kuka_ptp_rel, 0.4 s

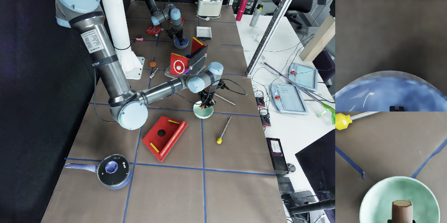R joints 57 -65 86 -83 126 1, 600 -416 100, -1 -1 -100, 66 -75 0, 26. L joints -31 -103 -102 -105 -96 -277, 436 336 19, 23 12 -97, -48 88 0, 8. Camera 404 -1125 1024, -3 57 -82, 100 7 1

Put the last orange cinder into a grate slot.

R: GRIP(0.0)
L: PTP_REL {A1 -0.76, A2 0.58, A3 -2.95, A4 2.31, A5 -0.48, A6 0.50}
L: GRIP(0.0)
